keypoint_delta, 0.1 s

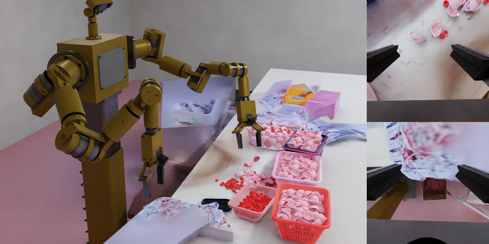R -100 739 1316, 1 100 0, -38 0 -93, 91. L 311 806 1844, 9 92 -38, -91 -8 -41, 91. Camera 862, 0 34 94, 100 0 0

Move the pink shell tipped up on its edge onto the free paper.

L513497488511506505516490497
